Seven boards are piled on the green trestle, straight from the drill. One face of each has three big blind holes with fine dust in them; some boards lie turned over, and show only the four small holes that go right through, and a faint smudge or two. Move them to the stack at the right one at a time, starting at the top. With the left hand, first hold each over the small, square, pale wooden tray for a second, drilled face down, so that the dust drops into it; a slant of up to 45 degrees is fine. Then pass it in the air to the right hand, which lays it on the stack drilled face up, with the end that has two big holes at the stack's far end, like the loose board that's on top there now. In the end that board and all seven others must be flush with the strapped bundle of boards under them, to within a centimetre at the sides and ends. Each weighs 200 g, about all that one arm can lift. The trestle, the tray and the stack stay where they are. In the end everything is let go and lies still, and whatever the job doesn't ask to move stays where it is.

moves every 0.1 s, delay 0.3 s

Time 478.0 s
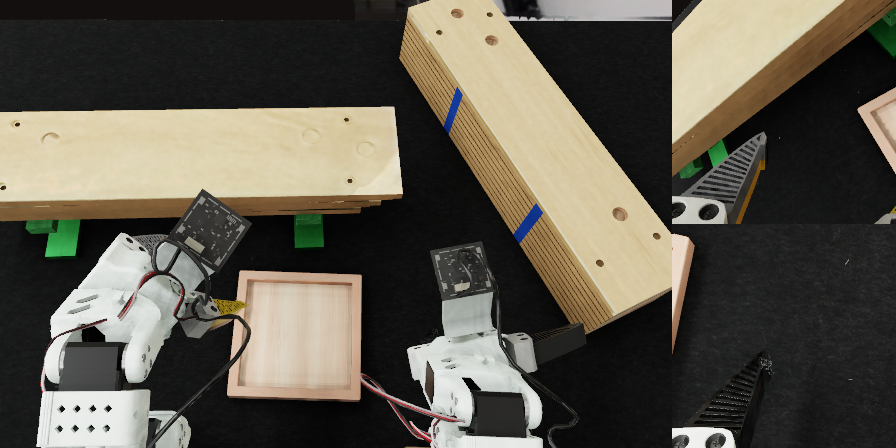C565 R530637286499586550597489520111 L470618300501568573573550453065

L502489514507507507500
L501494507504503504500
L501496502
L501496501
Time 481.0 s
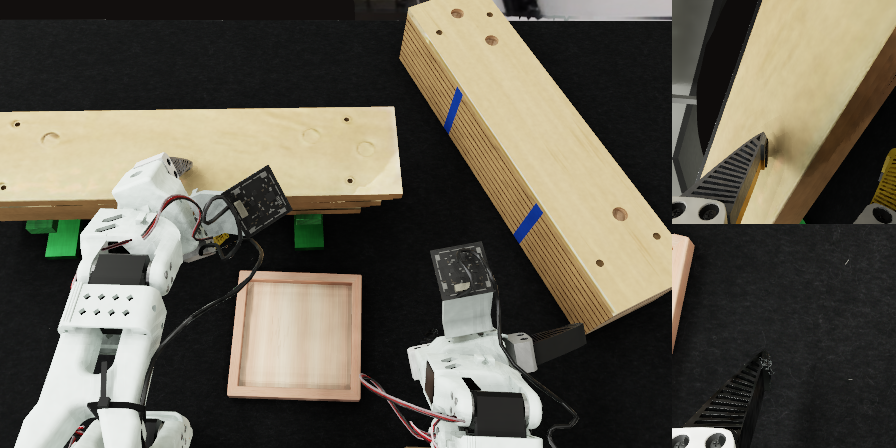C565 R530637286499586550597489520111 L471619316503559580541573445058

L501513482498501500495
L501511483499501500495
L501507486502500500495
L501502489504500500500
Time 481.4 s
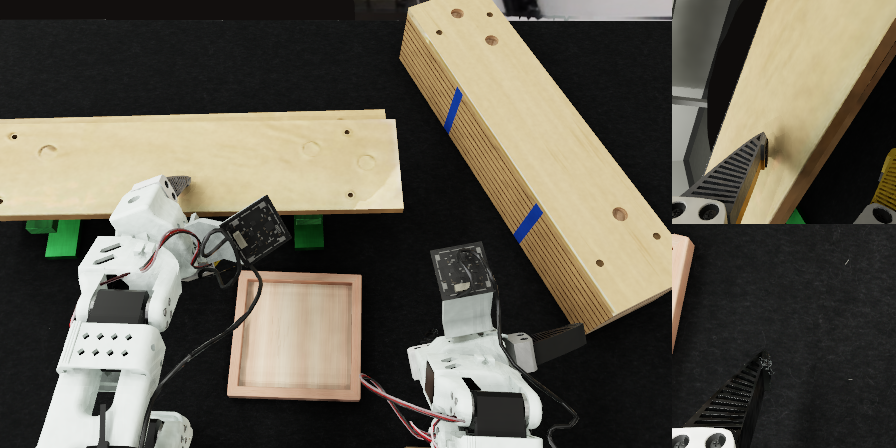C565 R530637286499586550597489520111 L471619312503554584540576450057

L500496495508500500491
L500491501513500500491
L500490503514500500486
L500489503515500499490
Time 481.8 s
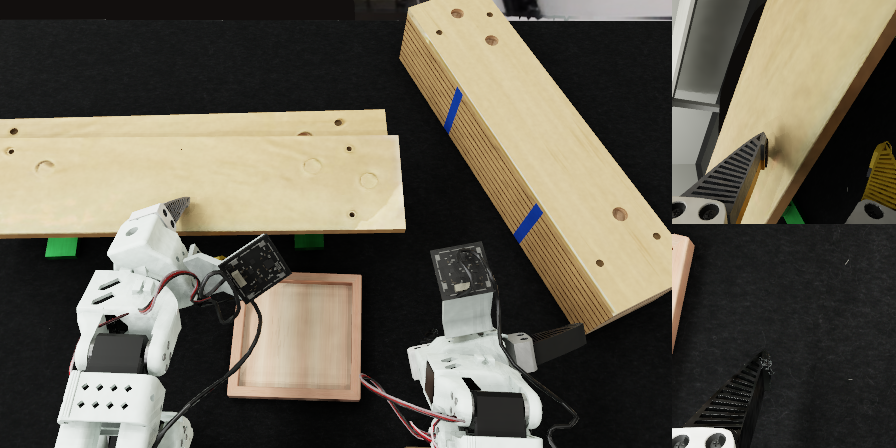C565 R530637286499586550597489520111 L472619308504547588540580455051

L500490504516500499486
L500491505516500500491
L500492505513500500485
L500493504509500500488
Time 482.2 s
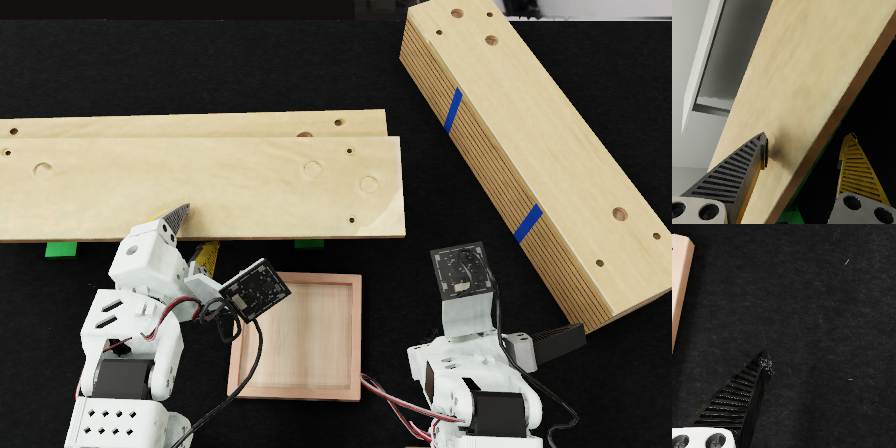C565 R530637286499586550597489520111 L472619307504536593540585465035

L500493503506500500475
L500492502504500500480
L500493501503499499486
L499494502503499499486
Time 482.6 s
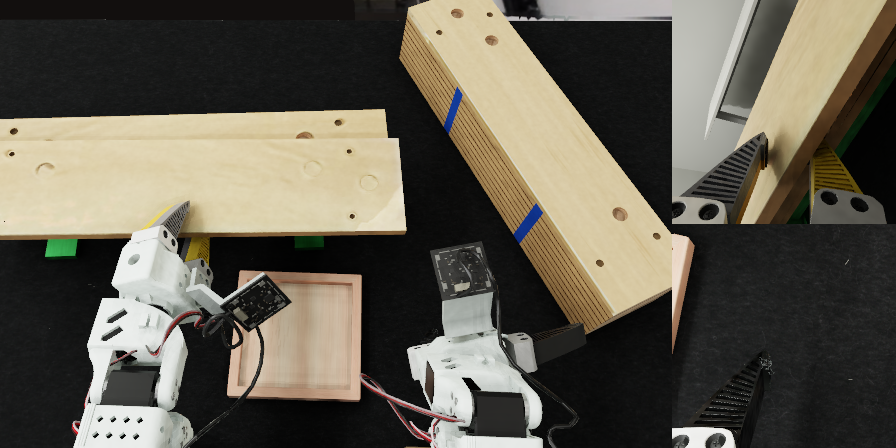C565 R530637286499586550597489520111 L472619308505525597540588475017

L499493502503499499486
L500493501503500499490
L499493501503500500490
L499488502507500500490
L499483502510499499490
L498474502512499499490
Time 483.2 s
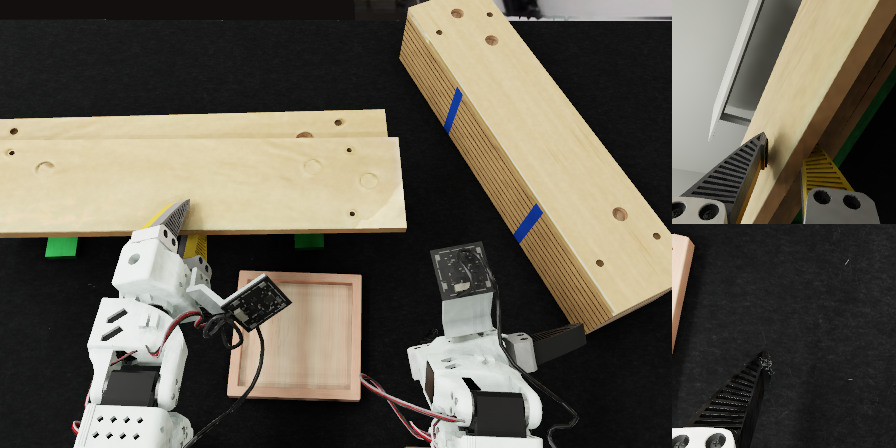C565 R530637286499586550597489520111 L472618308505524597540589476014

L497468503514498500488
L494461503515497500488
L491453503517495500488
L490451507517495500490
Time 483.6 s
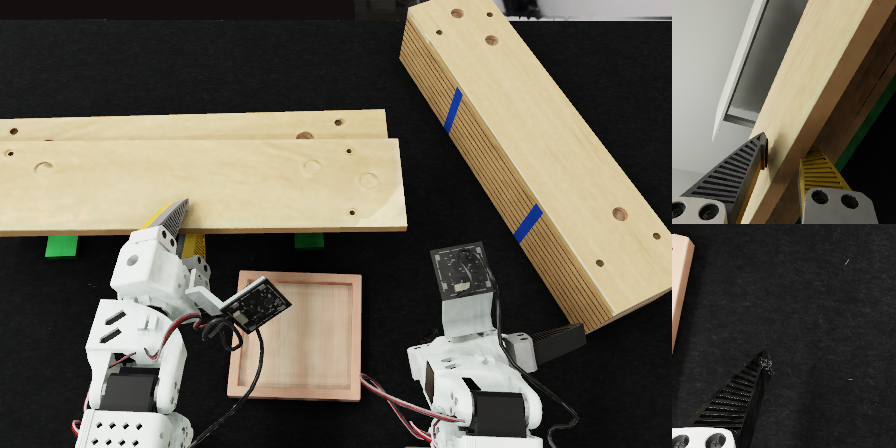C565 R530637286499586550597489520111 L472617308505523597539589477013

L492455510514496500490
L495463512512498500490
L497466514512499500490
L498471510511499500491
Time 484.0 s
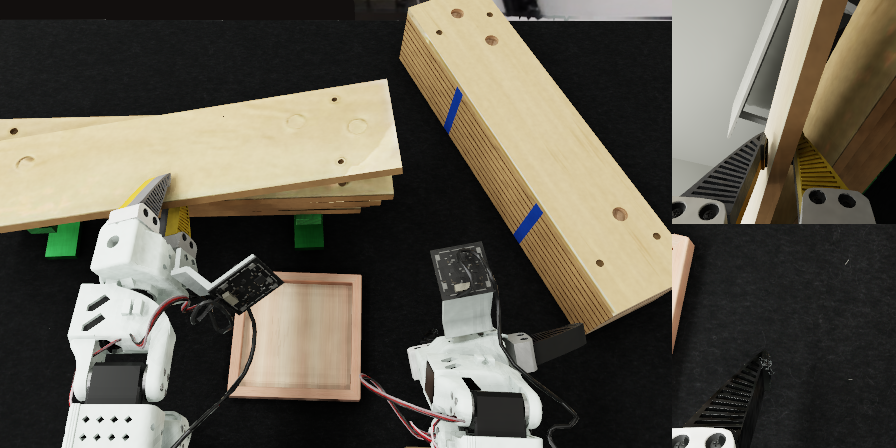C565 R530637286499586550597489520111 L469609310501517598540590484010

L498475506511499500491
L498477503511499500491
L499476501512499500491
L499477501511499500491
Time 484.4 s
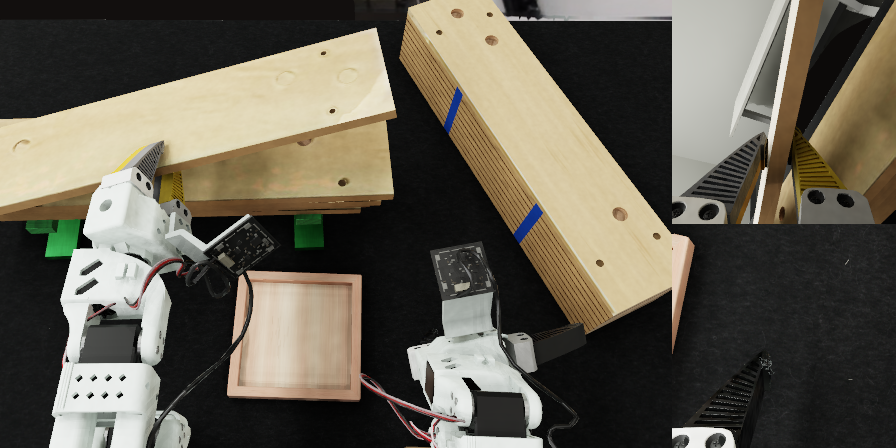C565 R530637286499586550597489520111 L469605315500517599541590485009

L498477501511499500491
L498477501511499500491
L498477501511499500491
L499483500508499500492
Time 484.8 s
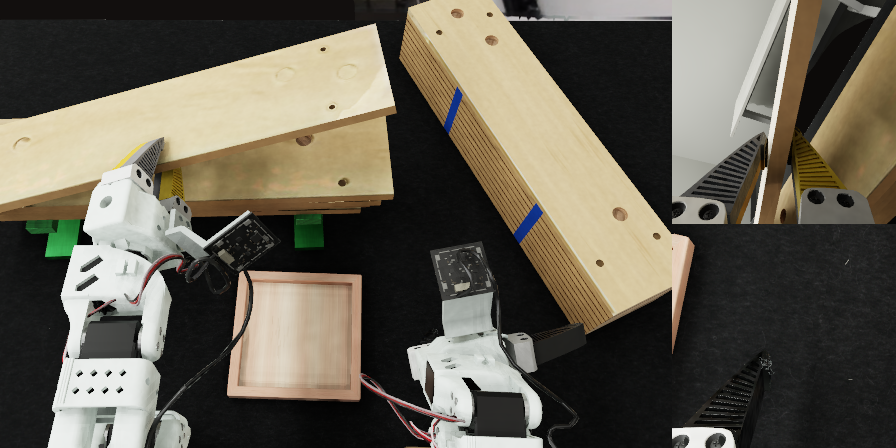C565 R530637286499586550597489520111 L469605315500517599540590485009

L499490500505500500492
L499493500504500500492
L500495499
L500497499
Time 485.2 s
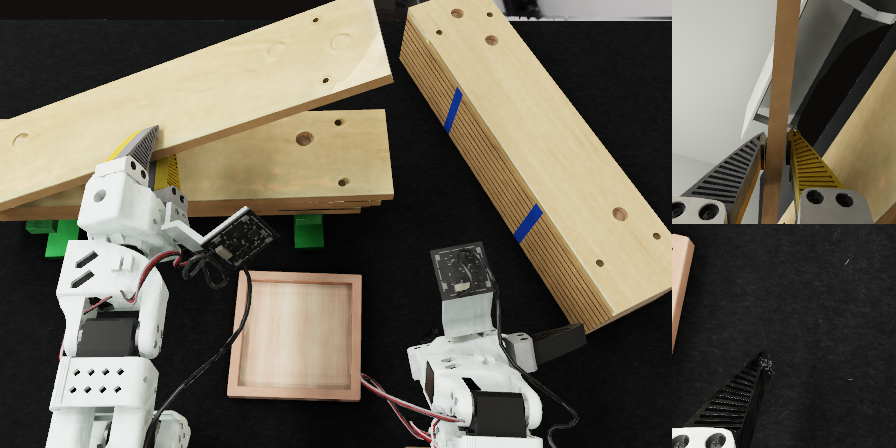C565 R530637286499586550597489520111 L468601316499510599540591491008

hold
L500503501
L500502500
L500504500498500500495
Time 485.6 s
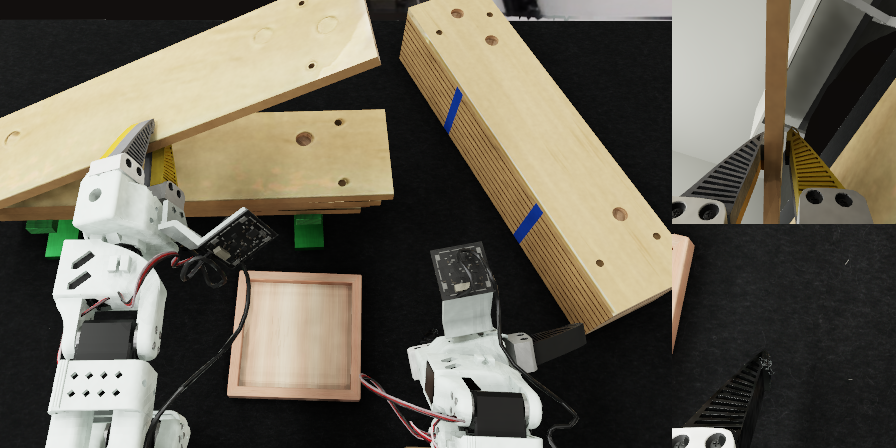C565 R530637286499586550597489520111 L468599315499506600540591495008

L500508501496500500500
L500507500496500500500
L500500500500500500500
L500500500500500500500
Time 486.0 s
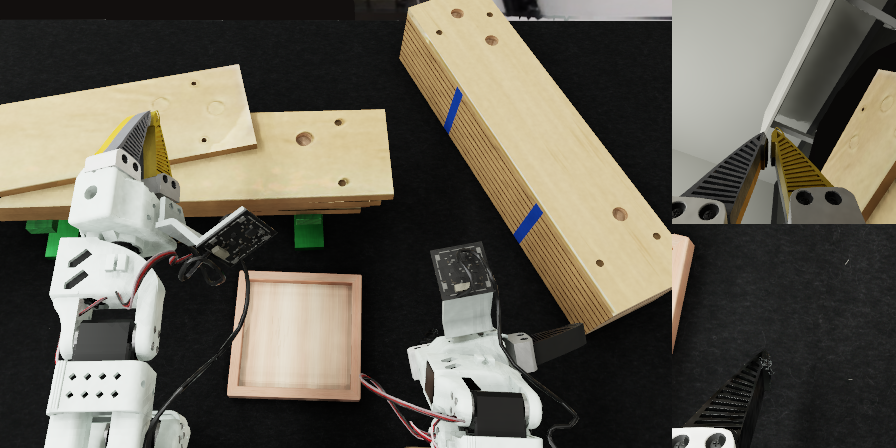C565 R530637286499586550597489520111 L468596315499501600540592499000

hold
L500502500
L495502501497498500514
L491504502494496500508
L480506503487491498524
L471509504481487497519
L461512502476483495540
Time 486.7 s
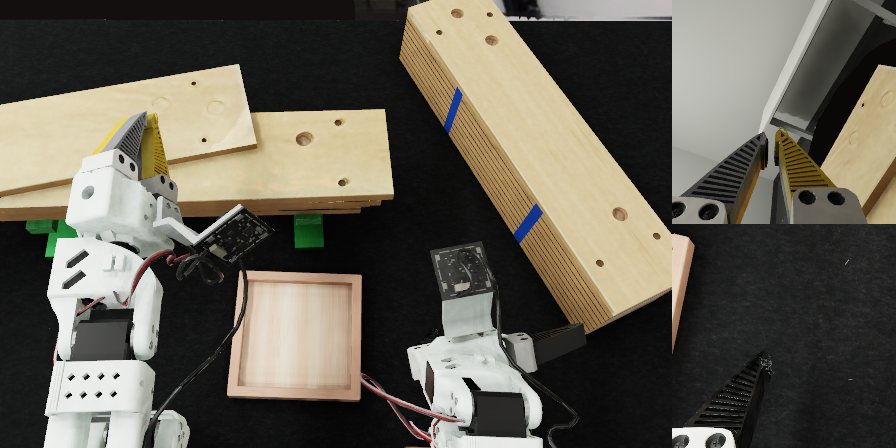C565 R530637286499586550597489520111 L467596315497503600540592499005

L455516499472481493534
L461517496477483493522
L469517495482487493507
L481514498488492495500
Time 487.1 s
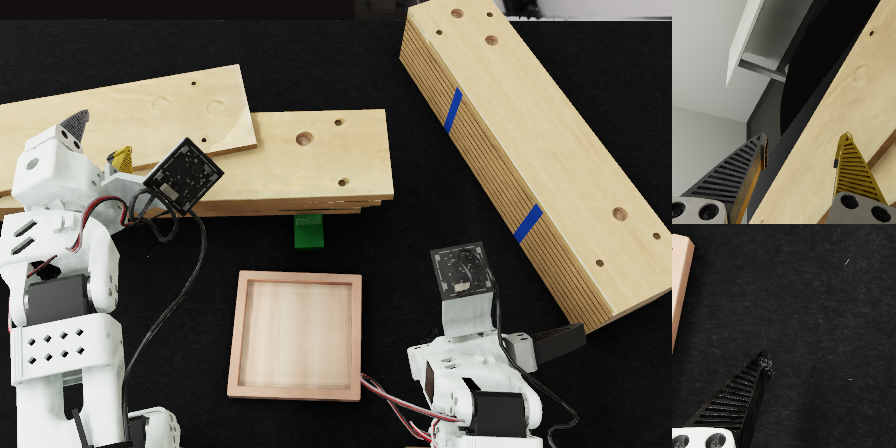C565 R530637286499586550597489520111 L453601316477533592547586481043

L489509500493496497500
L496506500496498498500
L499503500
hold
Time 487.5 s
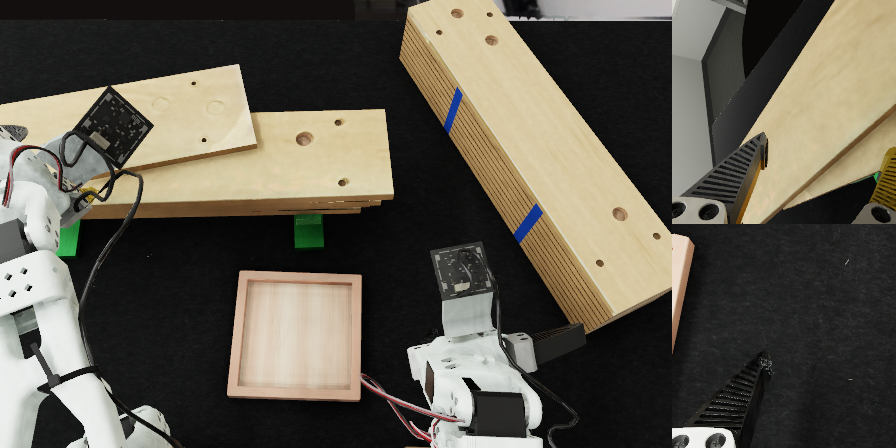C565 R530637286499586550597489520111 L442607315467554577558576471057

hold
hold
hold
hold
hold
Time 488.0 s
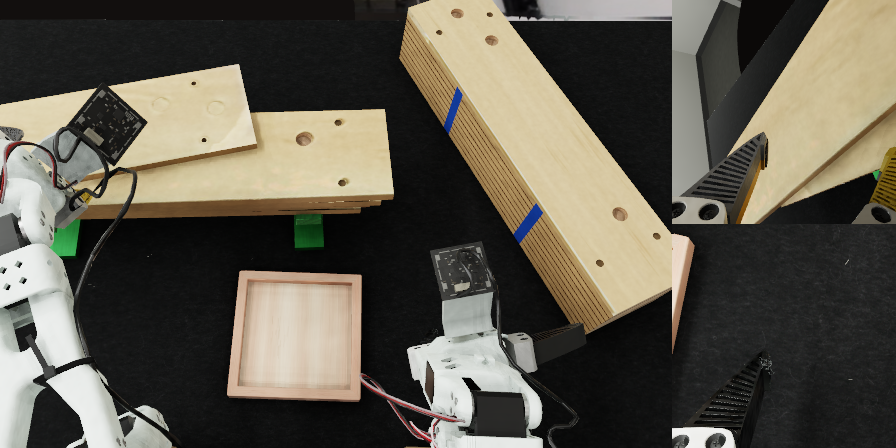C565 R530637286499586550597489520111 L441607315466556576559575471057

hold
L499503502499500500516
L499506504499500499516
L498513507498501499526
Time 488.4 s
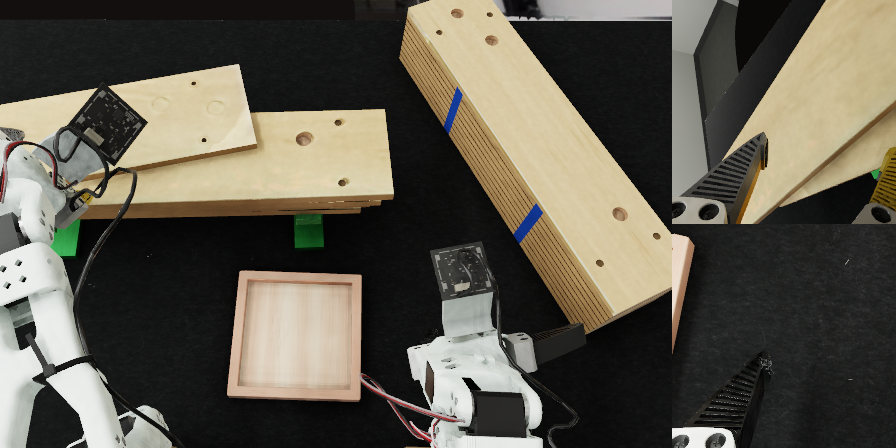C565 R530637286499586550597489520111 L441608315467557575559575470057

L498519510499501500518
L499523508499501500511
L500527504497501499500
L503528498493501497500
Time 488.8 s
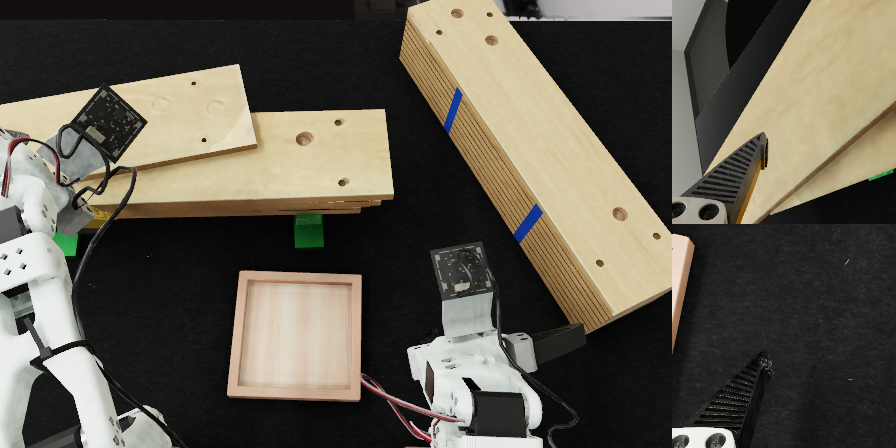C565 R530637286499586550597489520111 L440611317467559574560573468082

L506528492490501495500
L507528489488500494500
L508532485485500493500
L507529487487500494500
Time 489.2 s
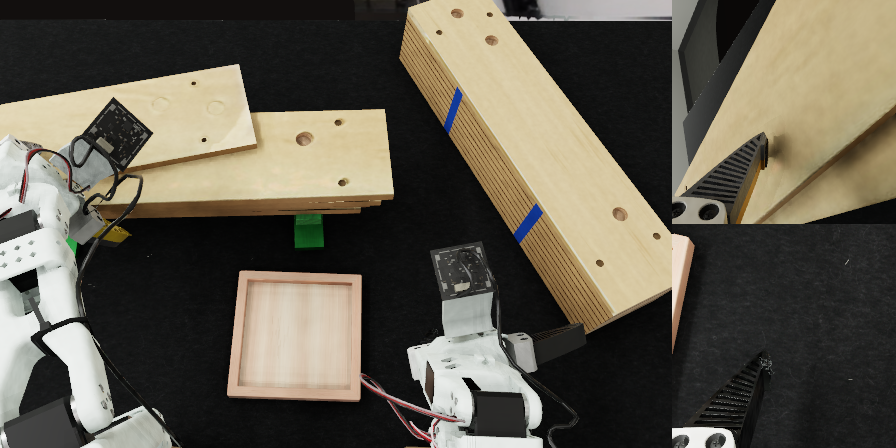C565 R530637286499586550597489520111 L439619319468560573561572467088

L507527488488501494500
L507527488488501494500
L507527488488500494500
L507526488488500494500
L507525489489501495500
L506520486492500497488
L505515483496499498488
L507515480496499498483
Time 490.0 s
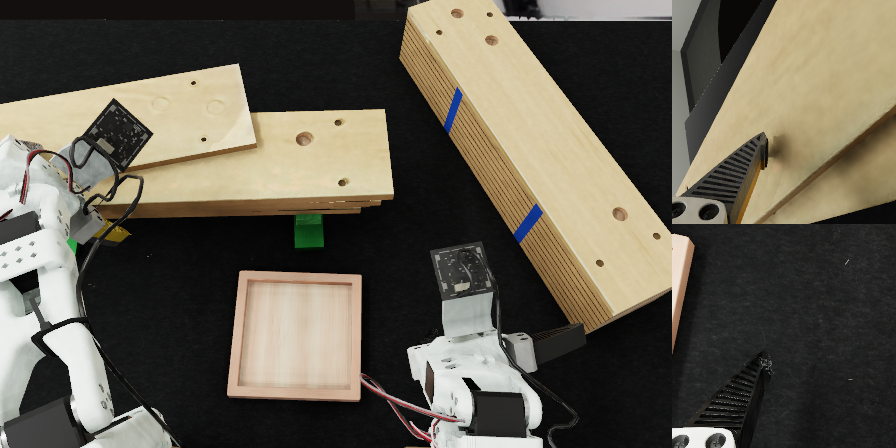C565 R530637286499586550597489520111 L439619319468560573560573467088

L508515480495499497489
L507516480495499497485
L507516479495498498489
L506515479496498498488
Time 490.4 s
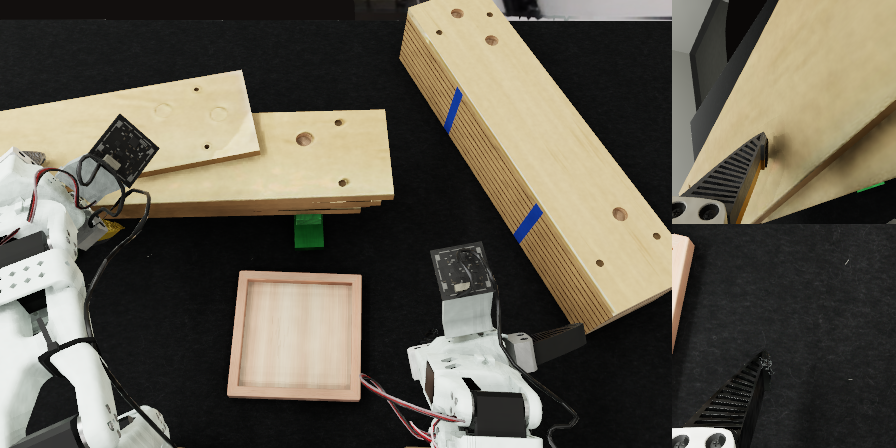C565 R530637286499586550597489520111 L441619317467557575559575470072

L506516479496498497493
L505513481497498498495
L504512482497498499500
L503506484501498500500
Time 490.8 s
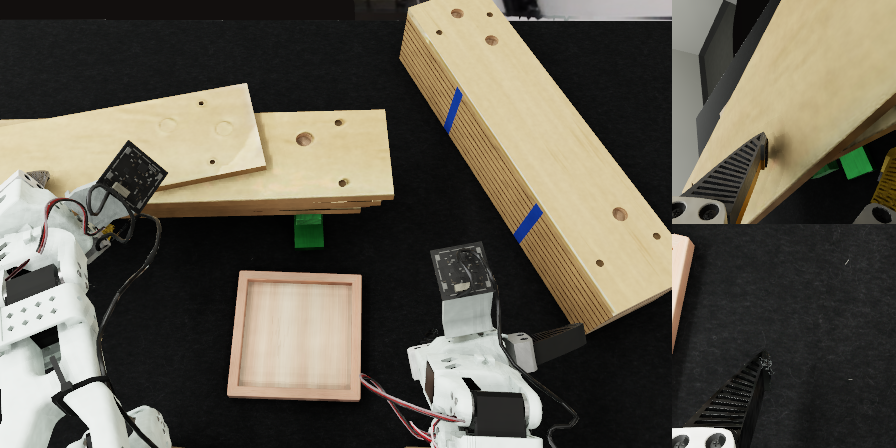C565 R530637286499586550597489520111 L442619312465553577558577473056

L502501487503497501500
L501502491
L500504494
L500505495
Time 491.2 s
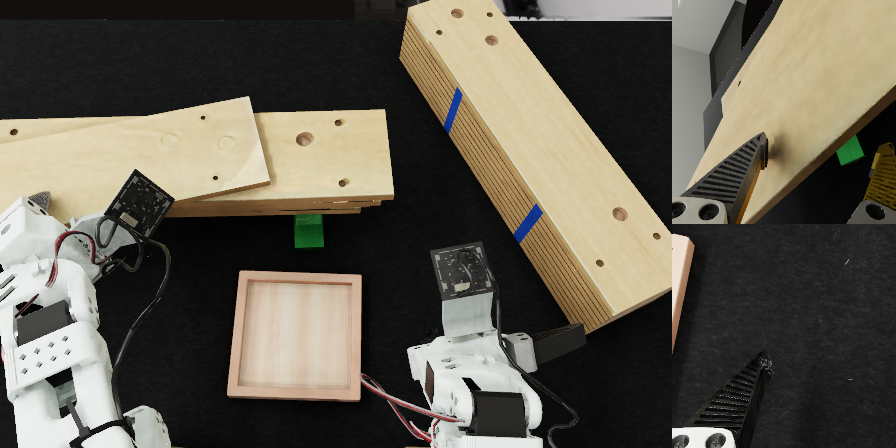C565 R530637286499586550597489520111 L443619308463549579557579478053

L500505495
L500504495
L500504495
L500504497
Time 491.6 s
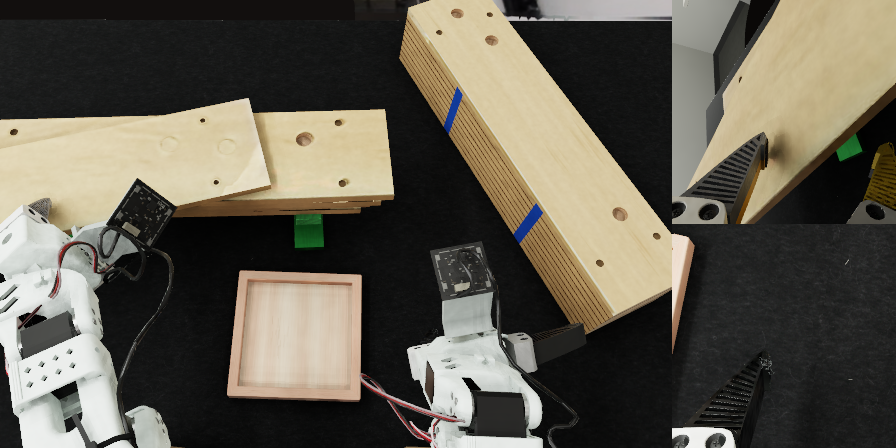C565 R530637286499586550597489520111 L443619307462548579556580479053

L500503498
L500503498
L500502498
L500502499
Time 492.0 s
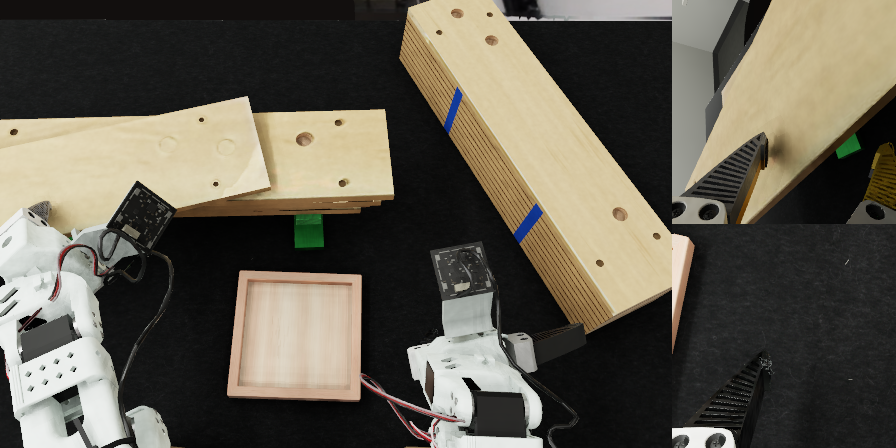C565 R530637286499586550597489520111 L443619306462548579557580479053

hold
hold
hold
L501493502506501504490
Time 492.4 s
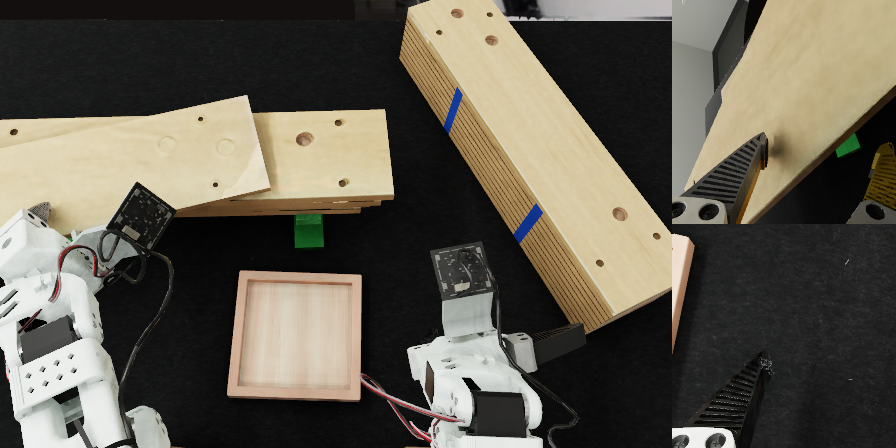C565 R530637286499586550597489520111 L443619306462548579557580479053

L501486505513502507490
L500484506515502508486
L500479509517502509491
L499476511520502510486
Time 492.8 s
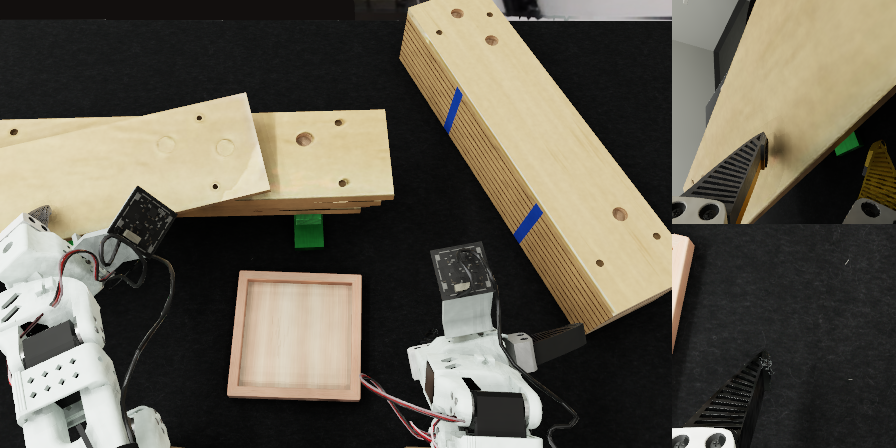C565 R530637286499586550597489520111 L443620305461547579556580480048

L497470514523502512490
L497472514522502512484
L498474513522502512489
L498475512517502509475
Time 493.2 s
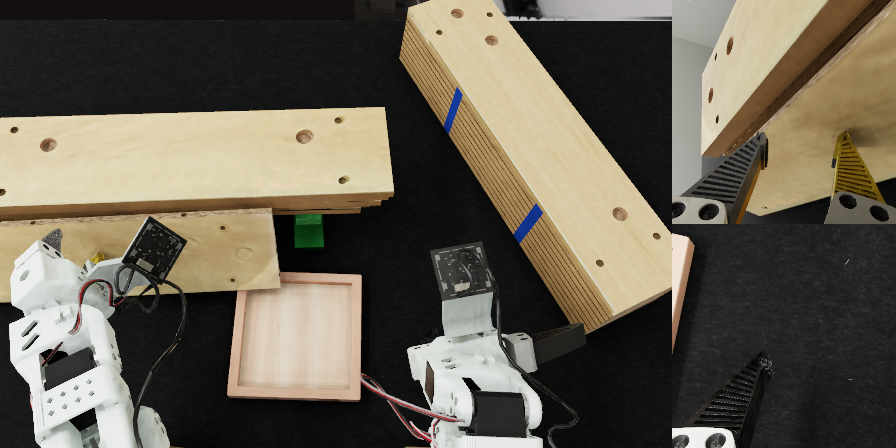C565 R530637286499586550597489520111 L444625303459543580555582484032

L498475511513502507480
L498472512513502507491
L498472512513502507500
L499472511513502507500
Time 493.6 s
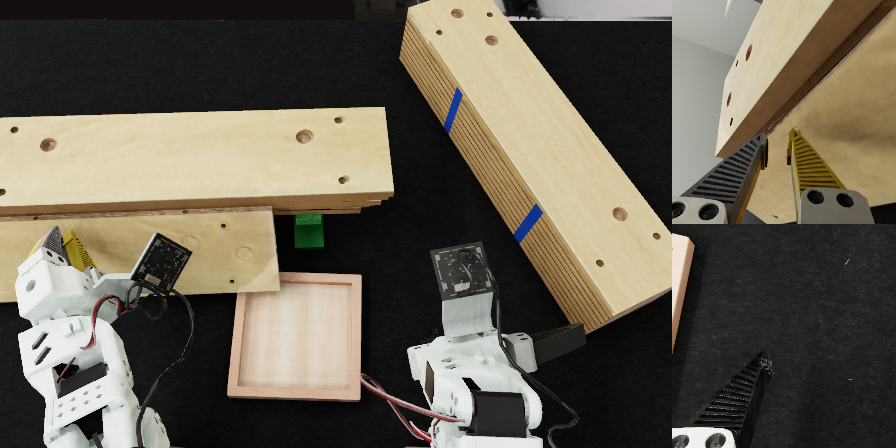C565 R530637286499586550597489520111 L443625304457532585550586493004

L499472512513502507500
L499478509510502505500
L499483506508501504500
L499486503507500504500
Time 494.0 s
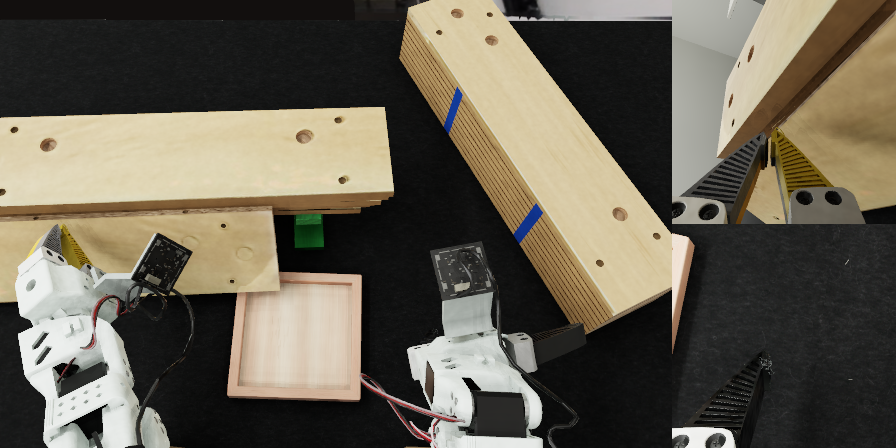C565 R530637286499586550597489520111 L443624304457530585549587494000

L498485502507500504500
L498488502505500503500
L499493501503500501500
L499494501
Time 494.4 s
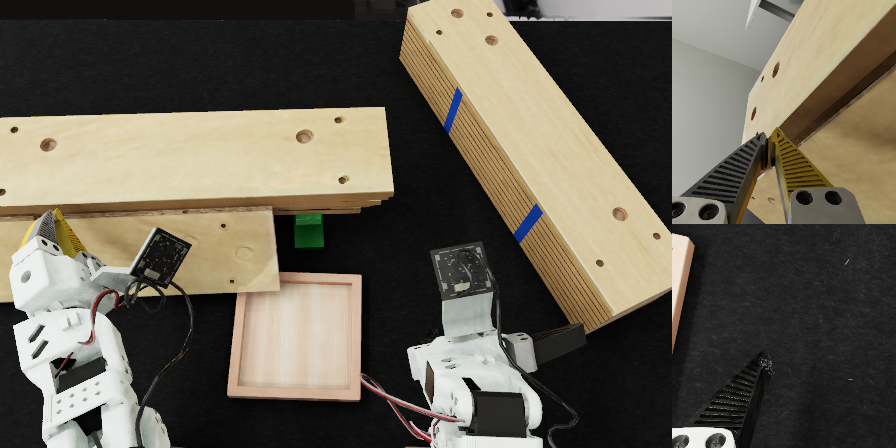C565 R530637286499586550597489520111 L443620306457522588546589500000

L499495501
L499495501
L499496501
L500497501
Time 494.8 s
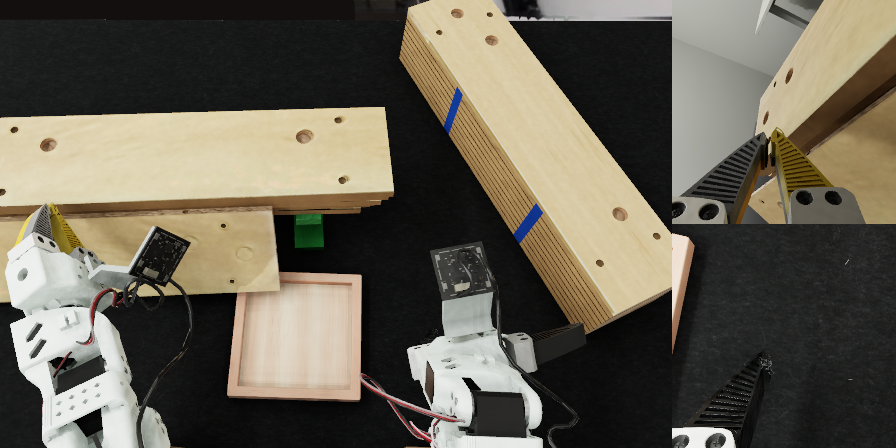C565 R530637286499586550597489520111 L443618306456519588544590503000

hold
hold
hold
hold
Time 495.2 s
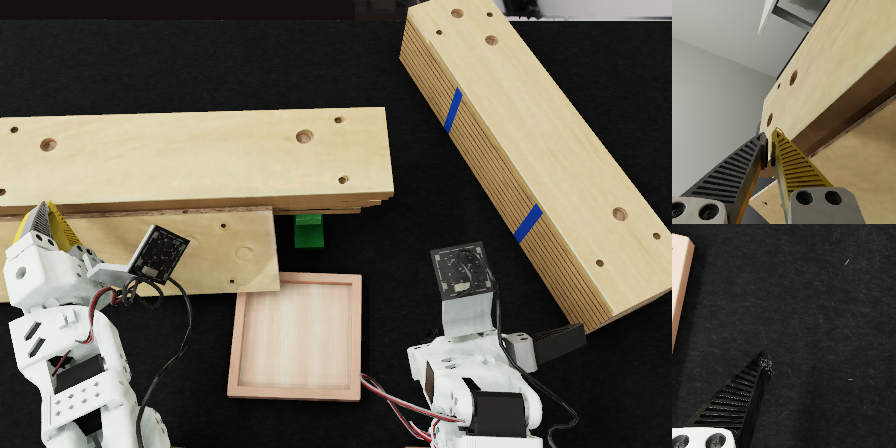C565 R530637286499586550597489520111 L443617307456517588544590504000

hold
L496494501502498498514
L493488503504497497506
L485483505505492485509
L477483505504487473505
L472489505503482465514
L470498504501479459511
L470502502502476459516
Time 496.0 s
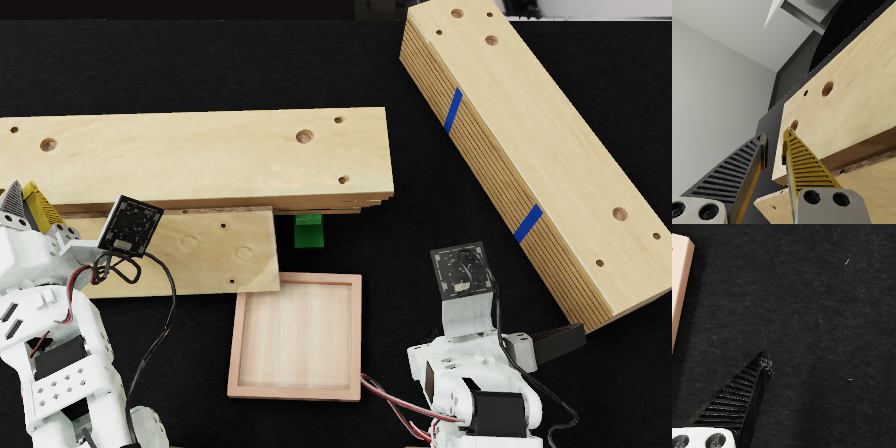C565 R530637286499586550597489520111 L439610309452518586555582514008

L471505500503474460511
L472507498503472462514
L472506497505469464510
L473507496506467466514
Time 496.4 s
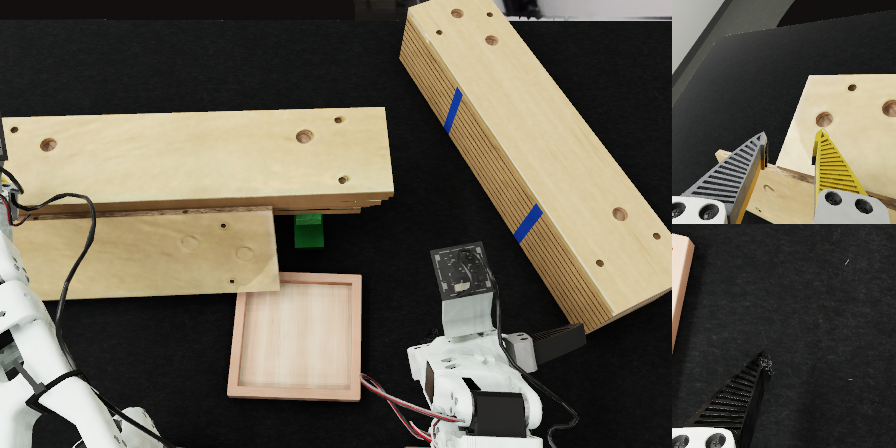C565 R530637286499586550597489520111 L428609310446542573582545535023

L474509494505465467510
L475512492505464469506
L475514491505462472500
L480523492503466475500
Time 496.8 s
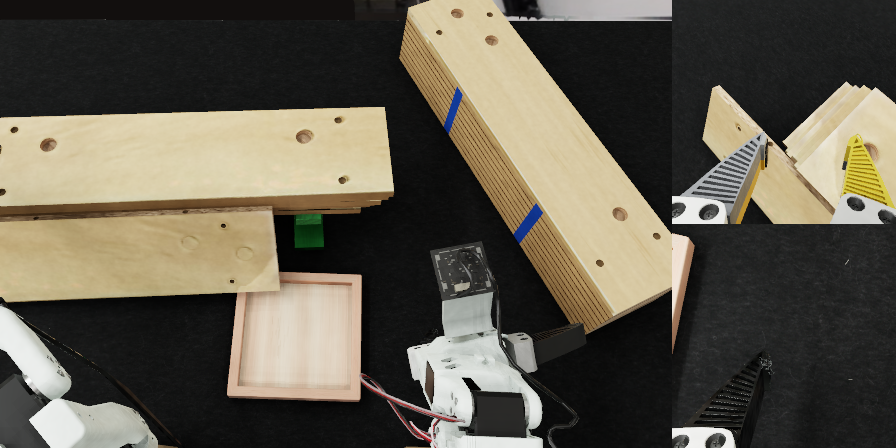C565 R530637286499586550597489520111 L416612309450571549564491576042

L484530493500471478500
L490527495498482485500
L494520498498492493500
L498511499499496496500
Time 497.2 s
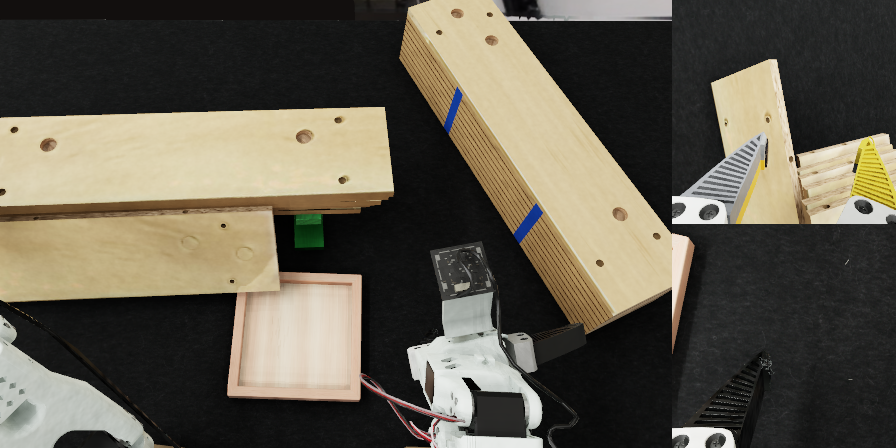C565 R530637286499586550597489520111 L408619306462587531510471595045

L499506498499498497500
L499503498
L499504498
L500504498
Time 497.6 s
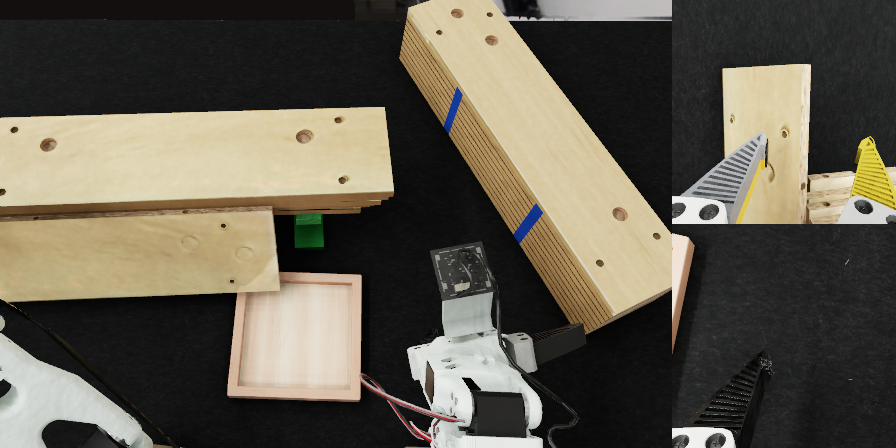C565 R530637286499586550597489520111 L406624305467591525496472596045

L500505498
L500504499
hold
hold
hold
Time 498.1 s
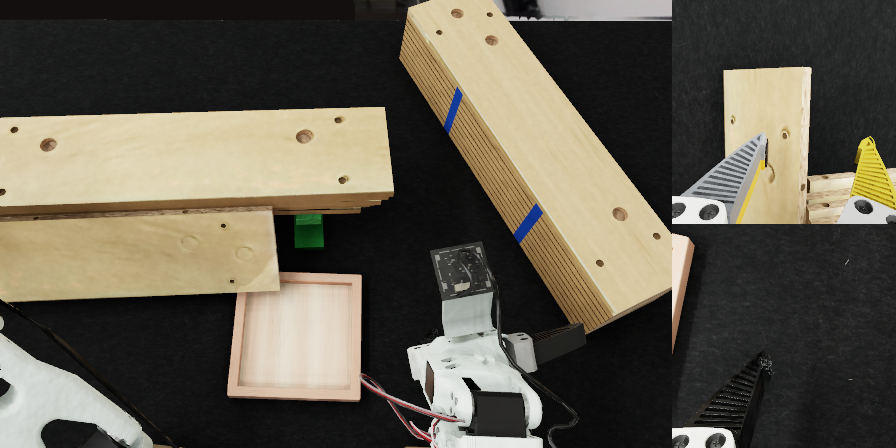C565 R530637286499586550597489520111 L405624305467591525496472596045

hold
L500506499499500499500
L501512497497500497500
L501517497497500496500
L500518499497501497500
L500515499497501497500
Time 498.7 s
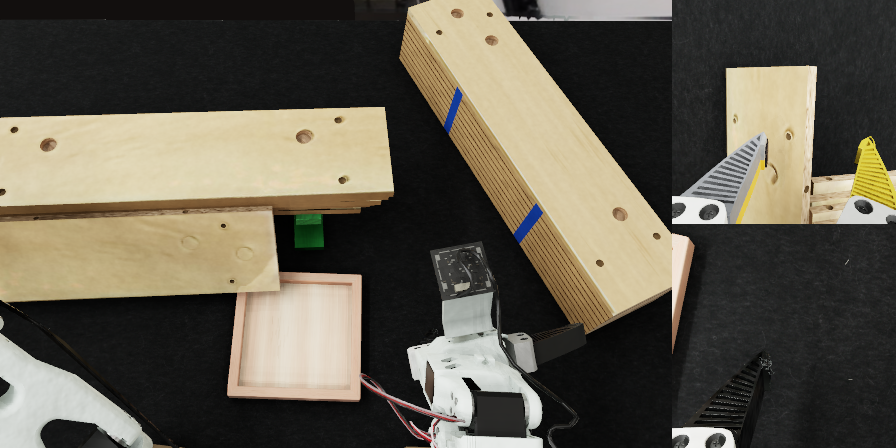C565 R530637286499586550597489520111 L406626304469592524494474596045

L500510499498501498500
L500504496498501499500
L500499494498501499500
L500495494
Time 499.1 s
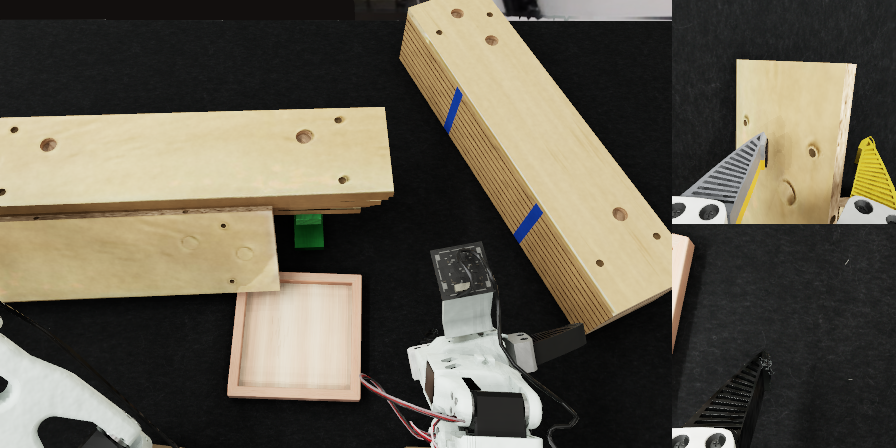C565 R530637286499586550597489520111 L406633303475595519492479597045

L501493494498502499500
L502493493498502499494
L501492494499502500494
L502491494499502500493
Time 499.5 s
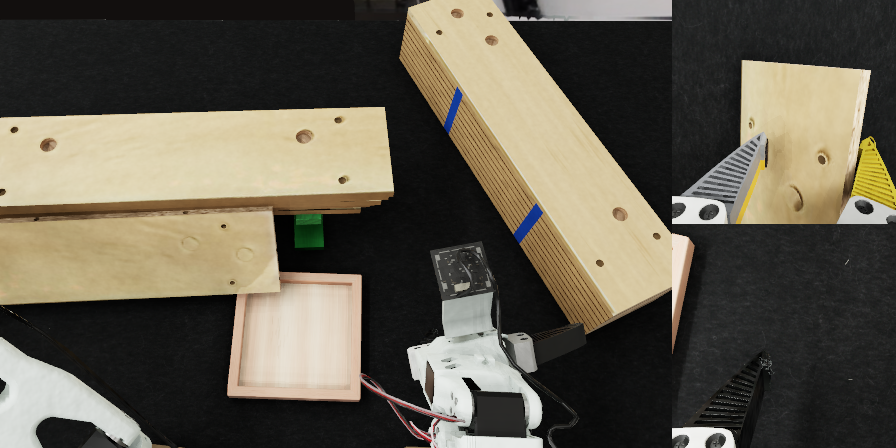C565 R530637286499586550597489520111 L406634302477596517491480598045

L502491493499501500495
L503494493498502499494
L504495494498502498500
L503496495498502498500
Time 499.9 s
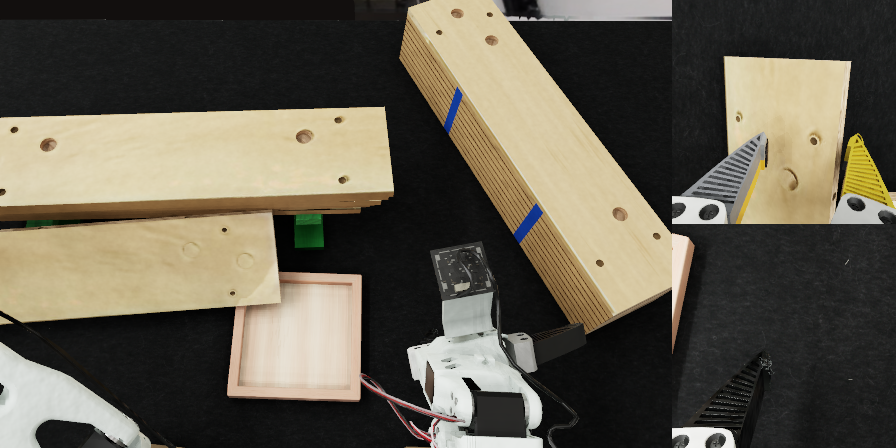C565 R530637286499586550597489520111 L407632299478596515491483598039

L503496495
L502497497499502499500
L501497499
L501498499
